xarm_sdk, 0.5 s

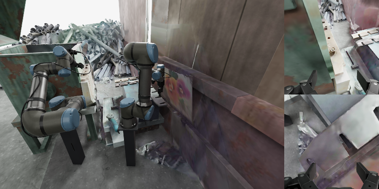R 377 -582 87, 5 -6 -100, 95 -31 6, 88. L 259 198 406, 80 15 -59, 11 -99 -10, 87. Camera -829 -426 742, 88 3 -48, 4 -100 0
right.set_servo_cartesian([377.0, -582.0, 86.7, 176.3, 2.6, 72.0])
right.set_gripper_position(850)
left.set_servo_cartesian([259.4, 198.0, 405.8, -170.0, -53.4, -1.8])
left.set_gripper_position(846)

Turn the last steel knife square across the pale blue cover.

right.set_servo_cartesian([300.2, -624.6, 79.8, 176.4, 2.3, 73.5])
right.set_gripper_position(849)
